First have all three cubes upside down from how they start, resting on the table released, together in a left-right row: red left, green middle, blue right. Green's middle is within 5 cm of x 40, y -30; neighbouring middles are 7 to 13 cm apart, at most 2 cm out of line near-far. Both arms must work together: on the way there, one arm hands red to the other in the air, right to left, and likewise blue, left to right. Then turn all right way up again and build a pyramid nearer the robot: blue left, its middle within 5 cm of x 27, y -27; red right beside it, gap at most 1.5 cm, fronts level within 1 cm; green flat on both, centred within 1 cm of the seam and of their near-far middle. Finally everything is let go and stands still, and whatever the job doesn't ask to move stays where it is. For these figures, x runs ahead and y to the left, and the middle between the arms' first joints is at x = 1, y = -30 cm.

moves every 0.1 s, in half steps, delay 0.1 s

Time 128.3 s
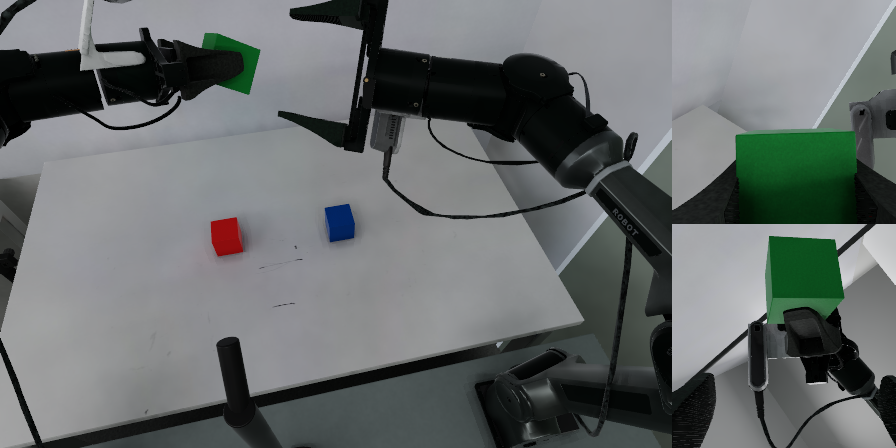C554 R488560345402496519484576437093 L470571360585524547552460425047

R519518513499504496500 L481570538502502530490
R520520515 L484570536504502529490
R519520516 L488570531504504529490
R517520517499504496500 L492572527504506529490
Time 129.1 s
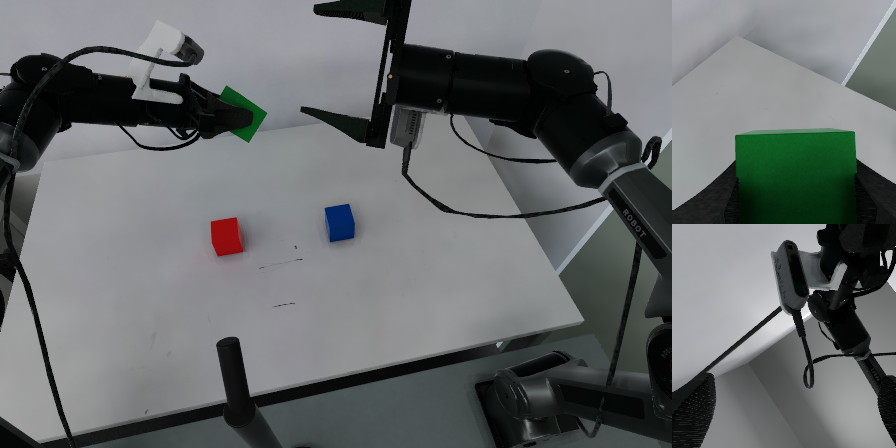C554 R493559347402496520484578439093 L467600371577551538556474421047

R512514524 L503570510505512528490
R512512524500504497500 L503568510505512528490
R510510525 L503566510505512528490
R508510529 L503566508507514527490
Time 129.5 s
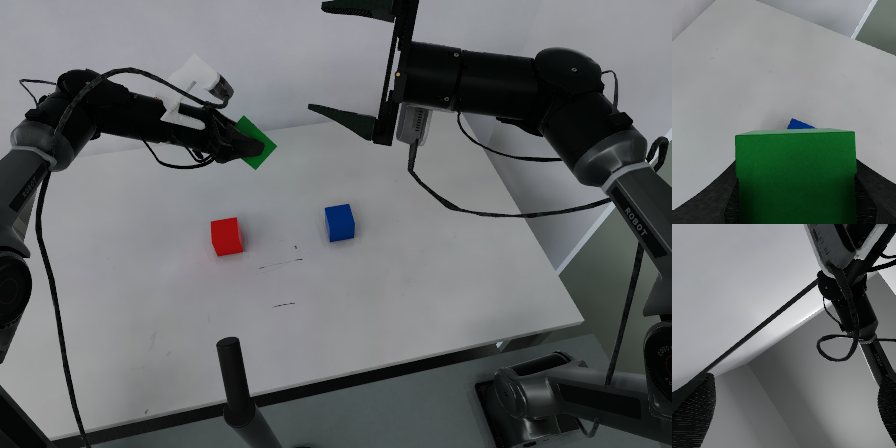C554 R495559347402496521484579441093 L468615373572562530552480417047

R506512530500504497500 L503566505507516527490
R505514531 L504566502507516527490
R504514527 L503564500508518529490
R505516524 L503564498508518529490
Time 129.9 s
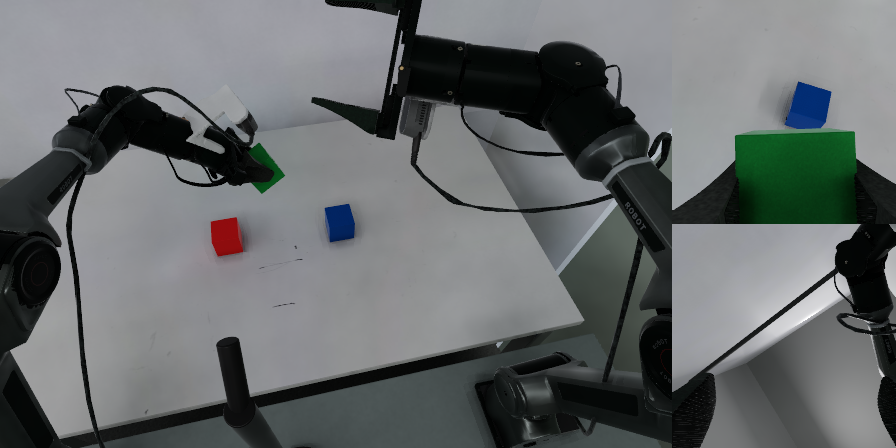C554 R496558349402496521484580442093 L470630373566572522545485412047

R502516520 L502562496510518527490
R502516520 L501562494510520527490
R502516520 L500564493508520529490
R502516520 L499560491507520527490
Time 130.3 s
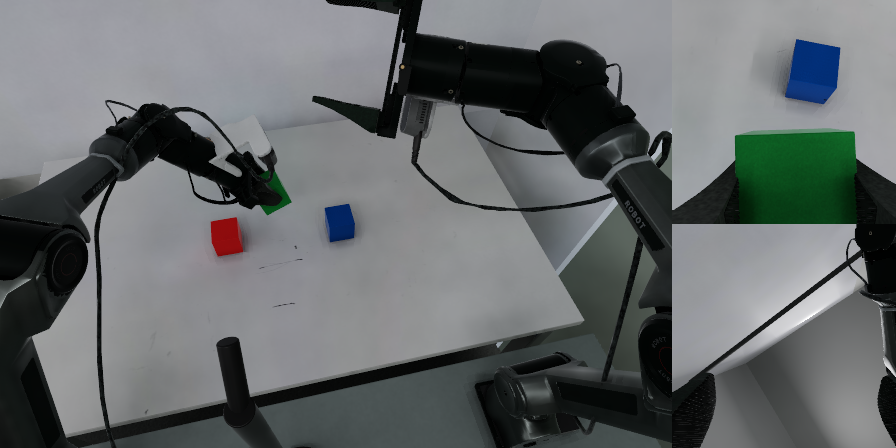C554 R496558349402496522484580442093 L472645372559580514536491407047

R502514516 L499560491508522529490
R501510512 L497560492511522529490
R501506504 L494540495513518525490
R500504503 L492534499513518525490
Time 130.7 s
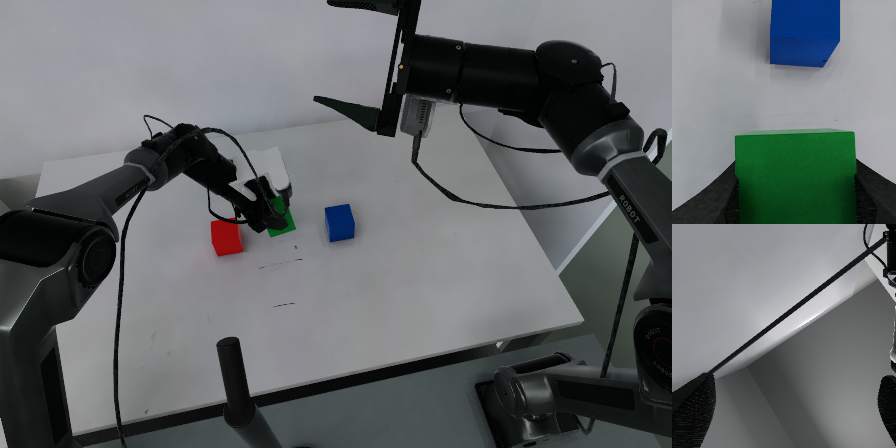C554 R496560351403497522484580442093 L474658370549587508525495403047

L489536498513518525490
L487534499511512519490
L488524504511508512490
L486506505509504509540
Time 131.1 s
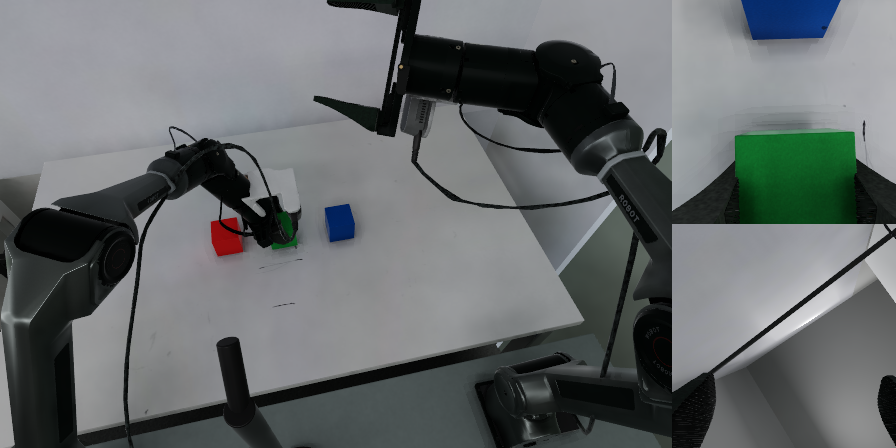C554 R496560351403497522484580442093 L475667369543590507519498402047

L485494503507502507540
L469466498507500507540
L454434494507500507520
L453426492506502505505
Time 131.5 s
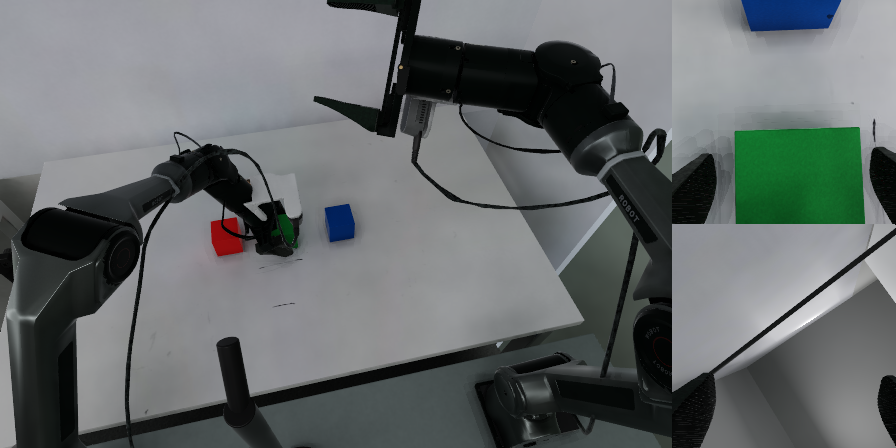C554 R496560351403497523484579441093 L473667369543590507519499402093

L433424489506502505500
L418430485505502507500
L410432483505500507500
L404440482503500508500
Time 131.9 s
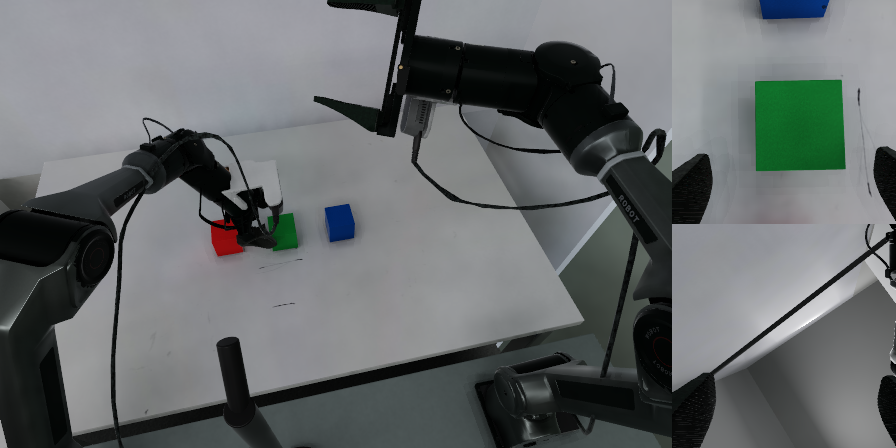C554 R496560351403497523484579441093 L464658369544590508520499402093

L406446478503502508500
L413454478503502508500
L428462478503502508500
L439474480501502509500
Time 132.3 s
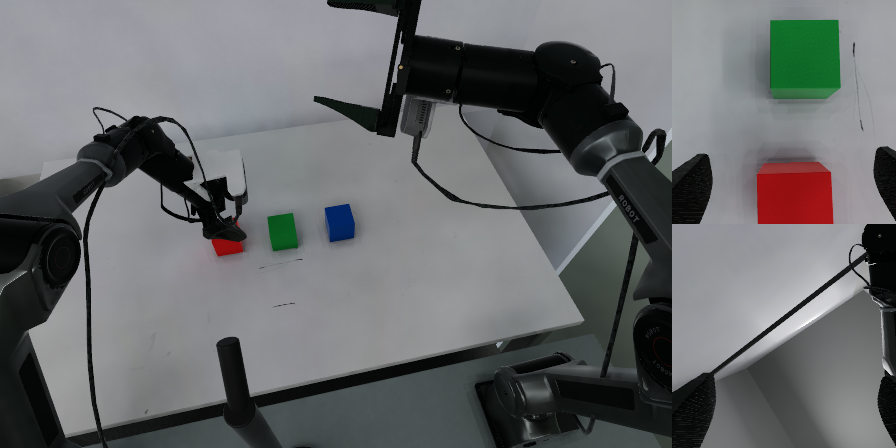C554 R496560351403497523484579441093 L453652368544590509521500402093

L445484480501502509500
L449488480500502507500
L455490481500502507500
L459488480500502507500
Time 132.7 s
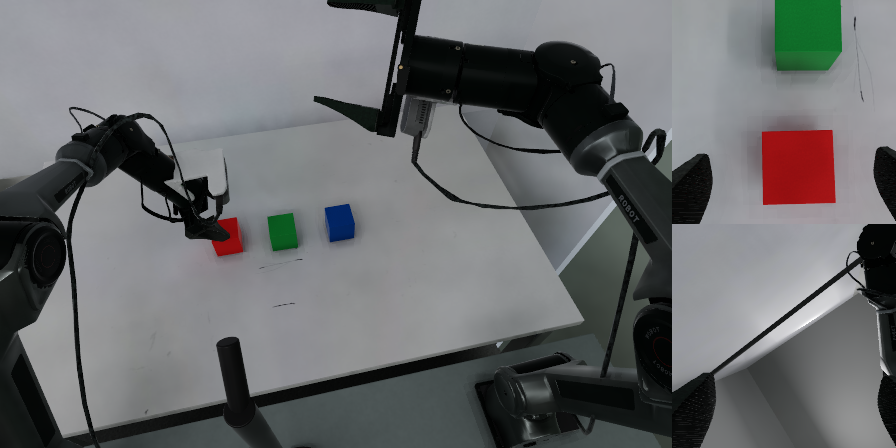C554 R496560351403497523484579441093 L447652368543590509521500402094

L464486481500502507500
L466486480500502507500
L466486480500502507500
L466488480500502507500
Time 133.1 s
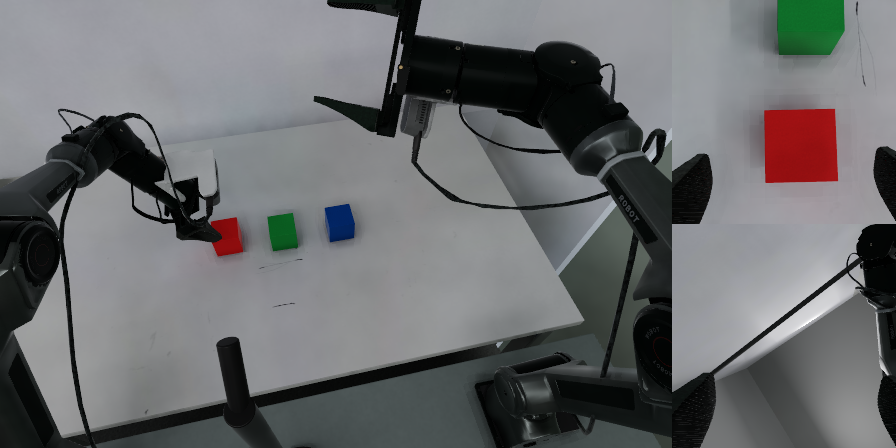C554 R496560351403497523484579441093 L444652367543590509522500402094

L472488481500502507500
L479486481500502507500
L482486481500502507500
L484486482500502507500
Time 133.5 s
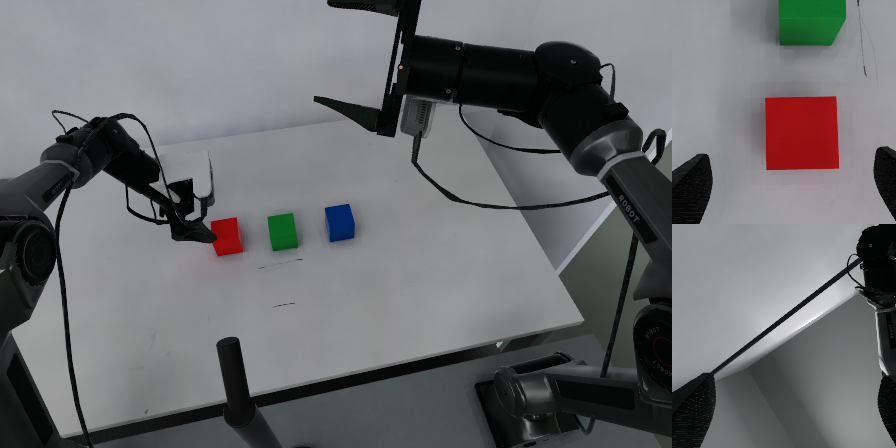C554 R496560351403497523484579441093 L442653367543590509522500402094

L483486483499502506500
L483486483499502506500
L485488486
L490494490
L495498493
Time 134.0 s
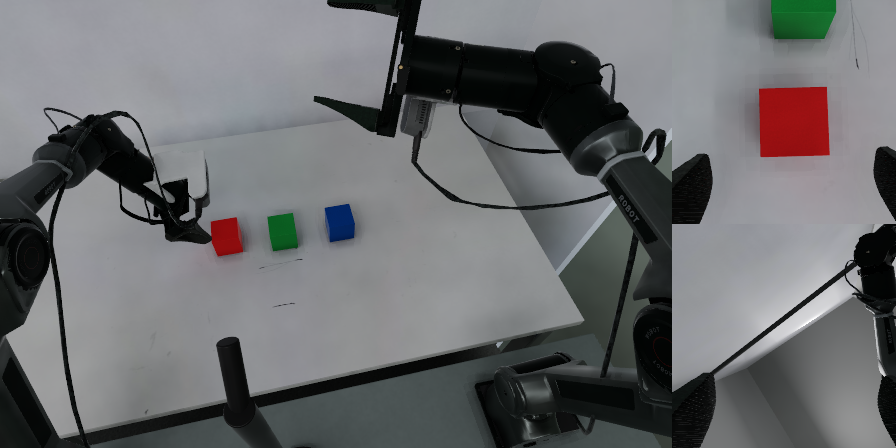C554 R496560351403497523484579441093 L440650365541591509521500402094

hold
hold
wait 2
L513528505
L526554509
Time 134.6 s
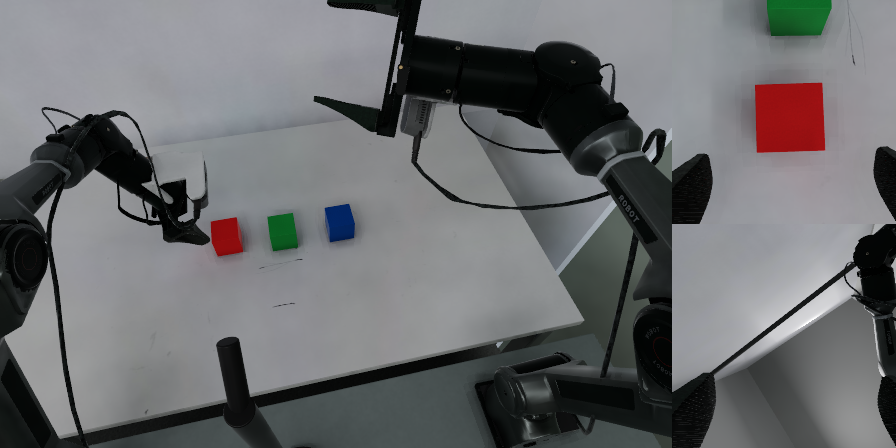C554 R496560351403497523484579441093 L440651365541591508521500402094

L524552510
L530560511502500499477
L535564512502500499477
L534562513502500499489
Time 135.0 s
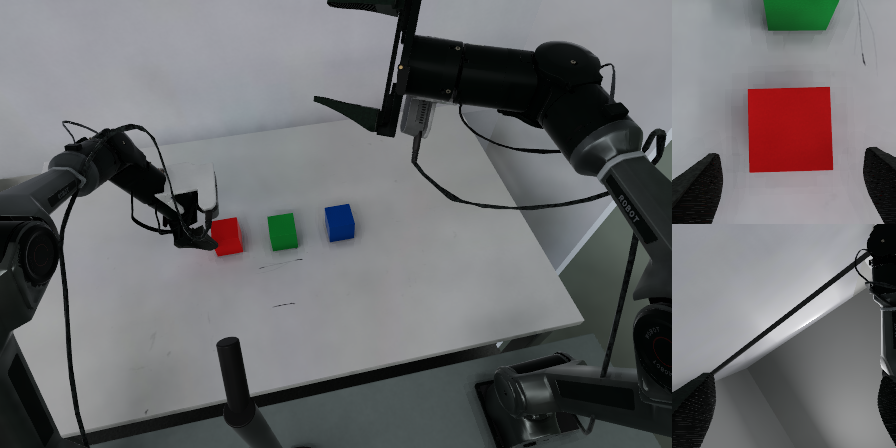C554 R496560351403497523484579441093 L443660365540591508521500402071

L531556512
L521536509502500499460
L515522507502500499460
L509512506502500499460
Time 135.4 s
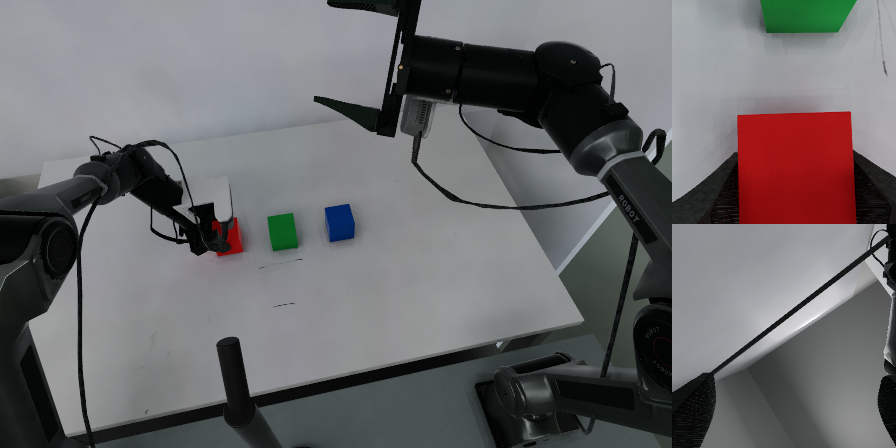C554 R496560351403497523484579441093 L446666366541591508521500402047

L508508504502500499460
L510490503501496492460
L511470502501492484460
L518434497500488473490
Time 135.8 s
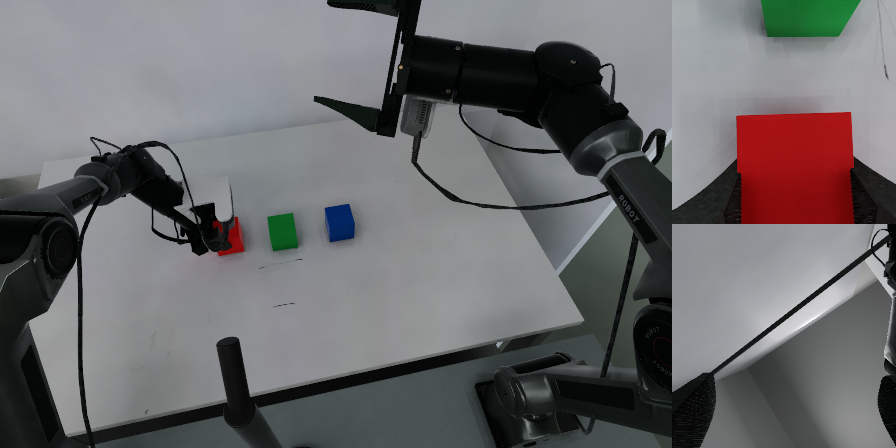C554 R496560351403497523484579441093 L447666366543590509522499402047

L519402496501484463490
L529376492500482456490
L536368489500482451490
L546362485499482450490
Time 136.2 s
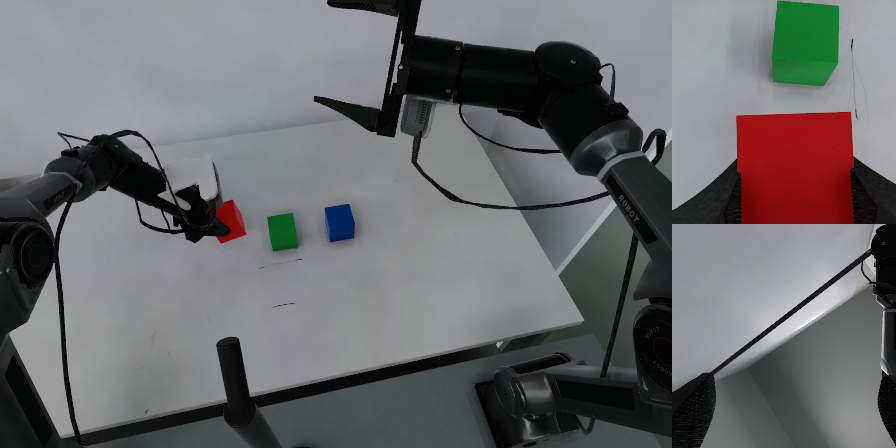C554 R496560351403497523484579441093 L450649365559579515530495405047

L550360484497480451490
L554356483496480449490
L557356484496480449490
L559356483495480447490
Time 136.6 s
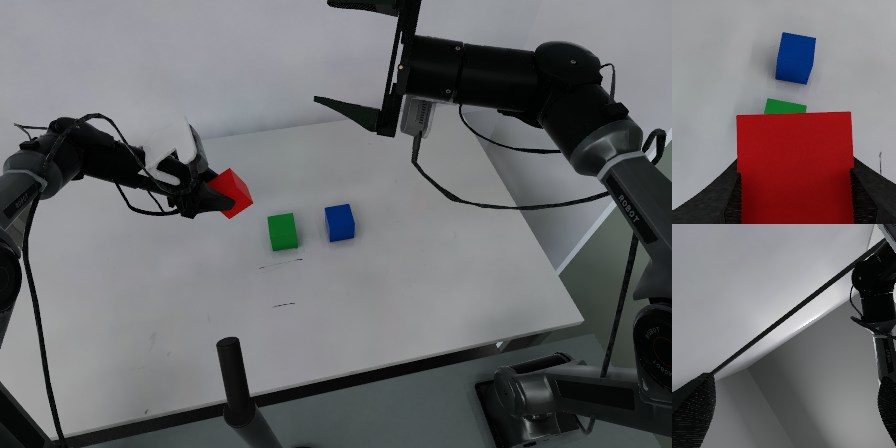C554 R496560351403497523484579441093 L457627363574564522539487409047

L559354483495480447490
L560354484495482447490
L560354484496482449490
L562352483496484449490
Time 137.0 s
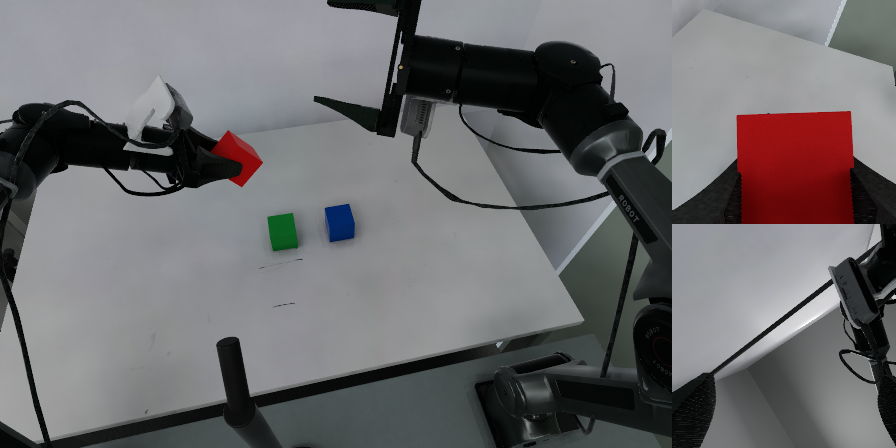C554 R496560351403497523484579441093 L464605360583546531545476414047

L561352486496482449490
L557352491496480449490
L553350495497480448490
L548354498497482451490
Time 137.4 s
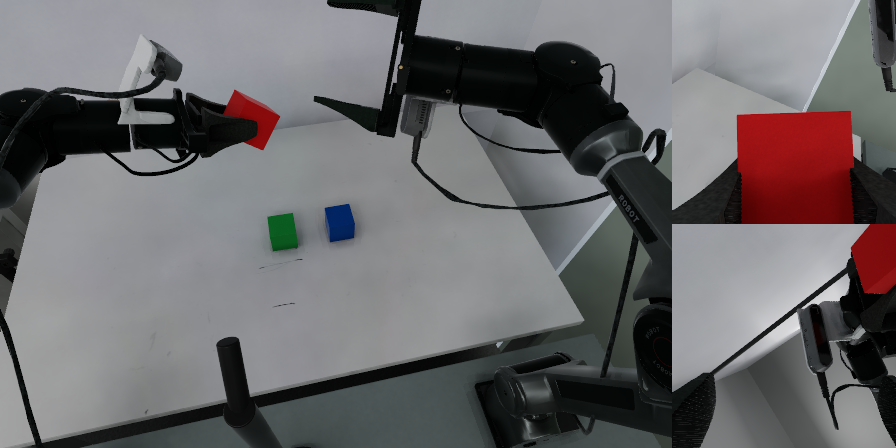C554 R496560351403497523484579441093 L474584357588527539546465418047

L542358500498482452490
L534374503497484458490
L528390505498486462490
L517424510498490472490
